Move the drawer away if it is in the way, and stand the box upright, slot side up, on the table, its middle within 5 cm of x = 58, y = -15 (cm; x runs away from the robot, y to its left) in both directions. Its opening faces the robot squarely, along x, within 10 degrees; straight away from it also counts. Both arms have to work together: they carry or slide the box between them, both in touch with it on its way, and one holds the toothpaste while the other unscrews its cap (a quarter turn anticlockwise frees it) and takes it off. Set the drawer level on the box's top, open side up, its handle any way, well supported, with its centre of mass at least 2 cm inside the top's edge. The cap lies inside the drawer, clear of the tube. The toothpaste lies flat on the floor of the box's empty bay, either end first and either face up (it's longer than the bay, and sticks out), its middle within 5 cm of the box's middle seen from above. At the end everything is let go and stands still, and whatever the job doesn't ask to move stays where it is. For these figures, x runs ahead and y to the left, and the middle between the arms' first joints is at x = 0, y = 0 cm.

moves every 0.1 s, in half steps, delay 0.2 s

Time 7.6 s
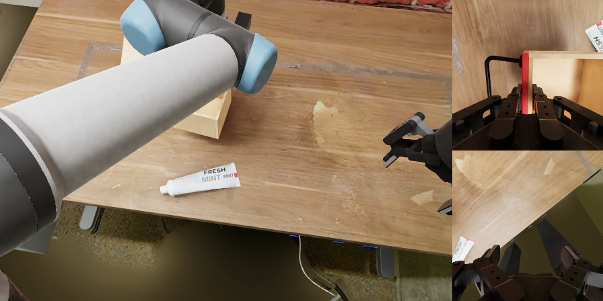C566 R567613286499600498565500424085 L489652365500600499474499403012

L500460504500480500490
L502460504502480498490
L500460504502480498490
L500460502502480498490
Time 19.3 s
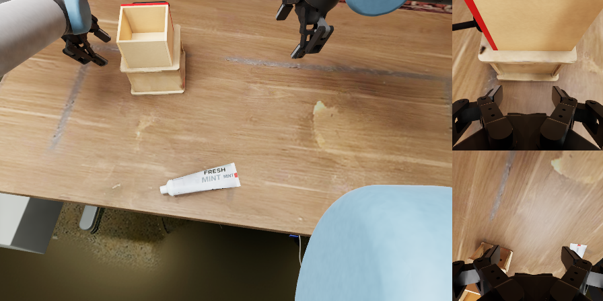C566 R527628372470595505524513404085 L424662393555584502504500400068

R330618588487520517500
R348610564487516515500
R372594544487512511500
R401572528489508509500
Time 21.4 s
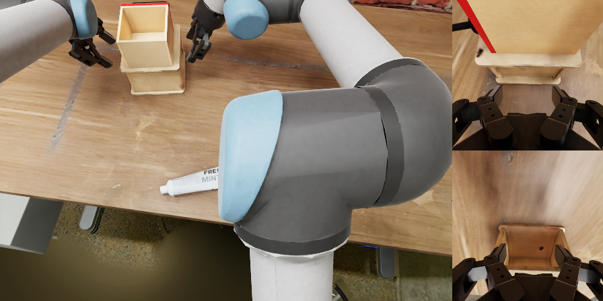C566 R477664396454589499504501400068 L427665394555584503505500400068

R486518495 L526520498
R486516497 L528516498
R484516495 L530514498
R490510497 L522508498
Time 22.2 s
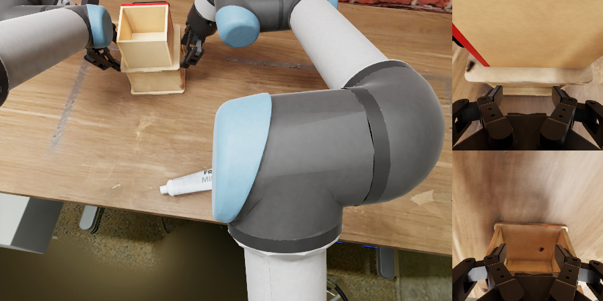C566 R472668395454589499504501400068 L434669394555584503505500400068

R490500499 L516502497
R492500499 L514502497
R496500502 L510502499
L508500499
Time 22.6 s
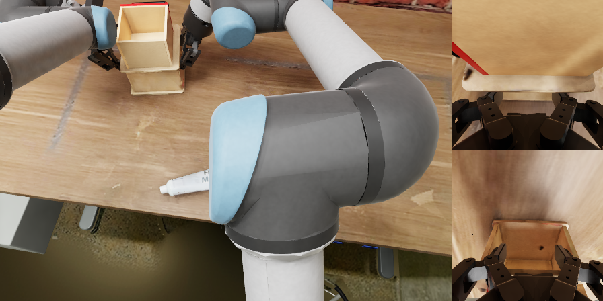C566 R470669395454589499504501400068 L436669394555584502505500400068

R496496500 L508496499
R498492500 L508492499
R498484500 L508484499
R498474500 L508476499
R498468500 L508468501
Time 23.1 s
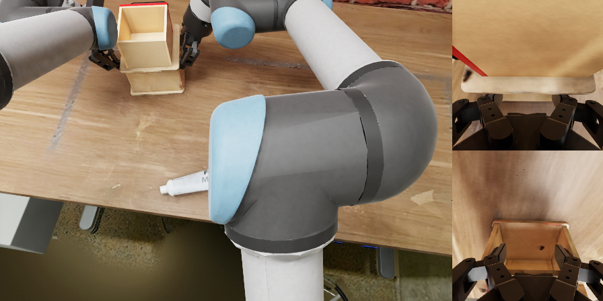C566 R470669395454589499504500400068 L436669394555584502505499400068

R498464502 L508466501
R498462502 L508466503
R496462502 L508466501
R496468502 L508474503
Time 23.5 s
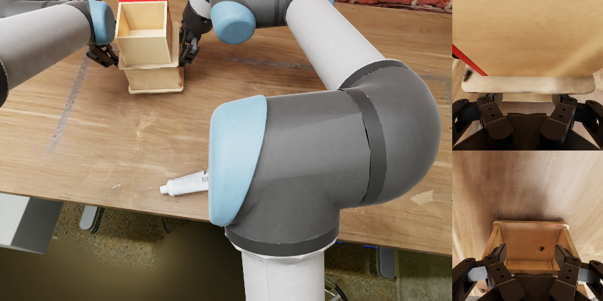C566 R470666395455589498504500400068 L436665394554584502505499400068

R498478502 L508482501
R498484502 L508490503
R498484502 L508492501
R498484502 L508492501
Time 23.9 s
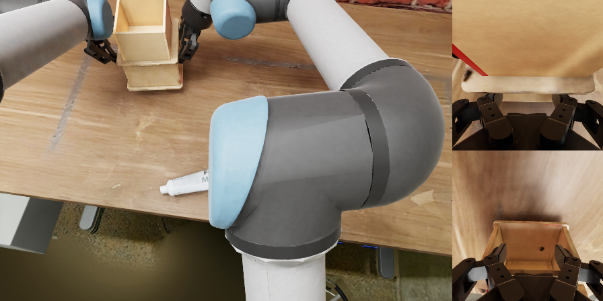C566 R470663395455589498504500400068 L436663394554584502505499400068

R498486502 L508492501
R498486502 L508492501
R496488500 L508494501
R496490500 L508494501
R498490500 L508496501
R496492500 L508496501
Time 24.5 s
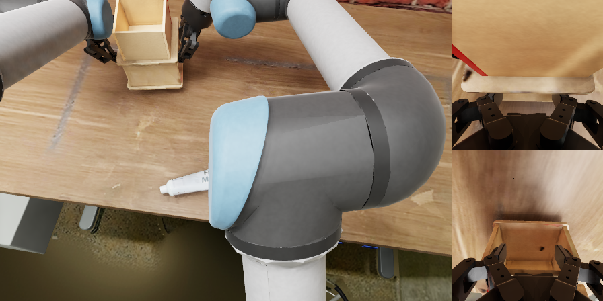C566 R470662395455589499504500400068 L436662394554584502505499400068

R496492500 L508494501
R496492500 L508496501
R496492500 L508496501
R496492500 L508496501
R496492500 L508496501
R496492500 L508496501
R496492500 L508496501
R496492500 L508496501
R496492500 L508496501
R507492493500506500500 L516496497500508500500
R515494485500510500500 L526496496500512500500
R522494480500514500500 L535498495500516500500
R522494482502512500500 L533500495500514498500
R522494480502514500500 L535500495500514498500
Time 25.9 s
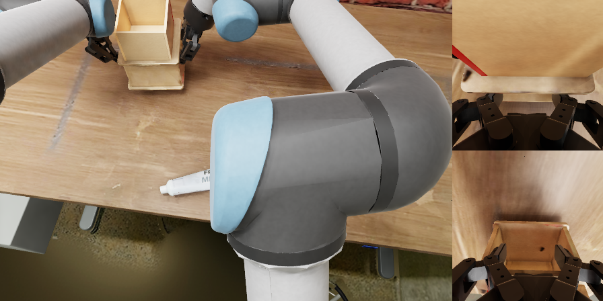C566 R472662393455589500500500400068 L438662393554584500501499400068

R524494480502514500500 L537500495500514498500
R526494480500514500500 L539500495500516500500
R522494480500512500500 L537500495500516500500
R522494480500512502500 L535502495500516500500
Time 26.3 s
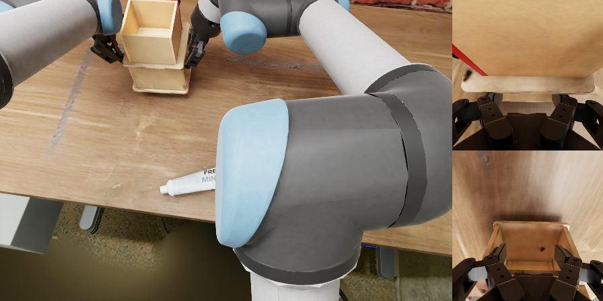C566 R476662390455589504491500400068 L442662393554584496493499400068

R522494480502514502500 L537502493500514500500
R524494480502514502500 L539502493500516500500
R522494480502514500500 L537502493500514500500
R522494480500514500500 L537500495500516498500
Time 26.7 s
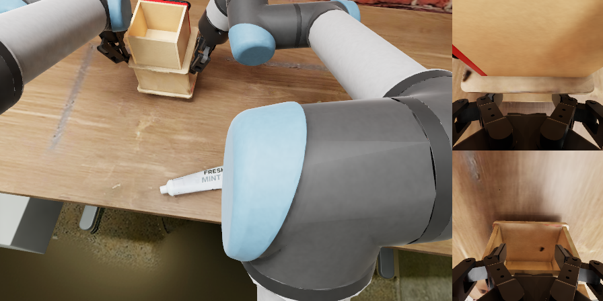C566 R481663385456589508482500402068 L447662391553584490483499401068

R522494480500514500500 L539502493500514498500
R524494478500514500500 L541502493500516498500
R524494480502514500500 L539502493500514500500
R522494480502514500500 L539502493498516500500
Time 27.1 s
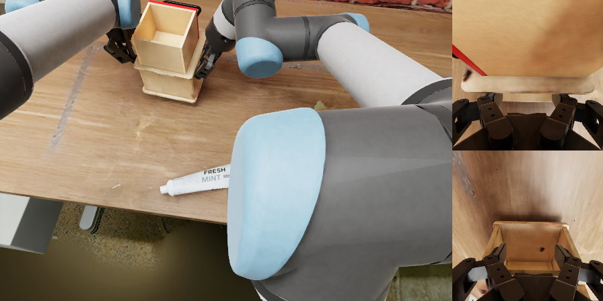C566 R485663382457589511474500403068 L451662391553584487476500403068

R522494480502514502500 L541502493498516500500
R524494478502514502500 L541502491500516500500
R522496480500514502500 L541500493500516500500
R522496480500514500500 L539502493500516500500
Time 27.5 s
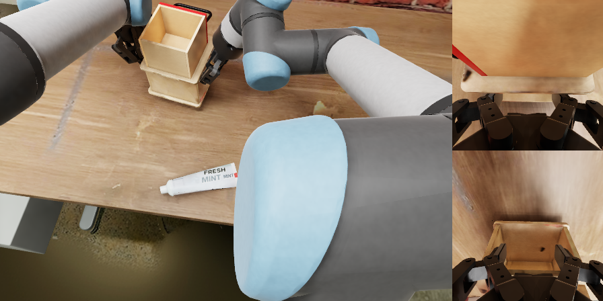C566 R490663378458589516465500406068 L457663390551584481466499406068

R522496480500514500500 L541500493500516498500
R524494478502514500500 L543502490500516498500
R522494480502514500500 L541500491500516500500
R522494480502514500500 L541502491500516500500
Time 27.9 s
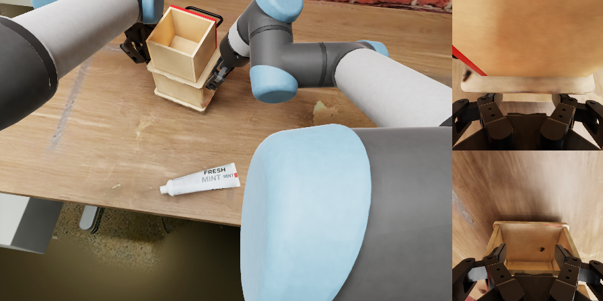C566 R493663375459589519458500409068 L462663389549584477459500409068

R522496480502514502500 L541502491500516500500
R524496478502516502500 L543502490498516498500
R522496480502514502500 L541502491498516500500
R522494480500514500500 L541502491500516500500
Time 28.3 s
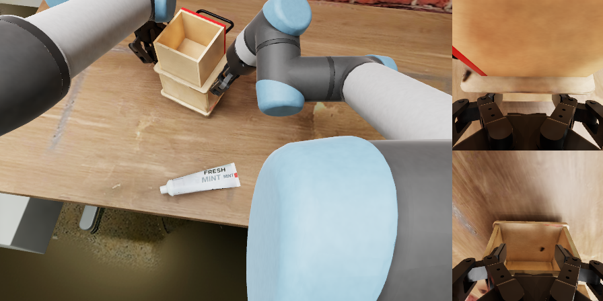C566 R498663370461589523449500414068 L468663387547584473450500414068

R522496482500514500500 L541502491500516500500
R522496480500516500500 L543502490500516498500
R520496482502514500500 L541502489498514500500
R520496482502514500500 L541502489500514500500
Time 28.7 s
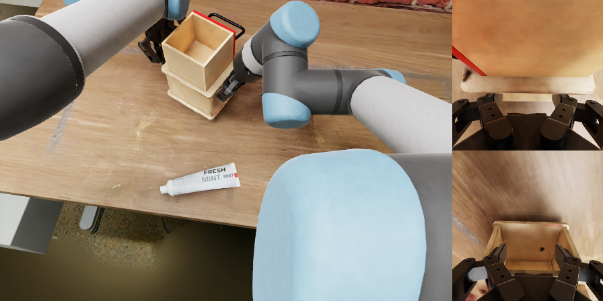C566 R502664367464589526441500419068 L473663386544584468442500418068

R522496482502514500500 L541502489498516500500
R522496482502514500500 L543502490500516498500
R521494484502514500500 L541502489498516500500
R519494484502514500500 L541502489500514500500
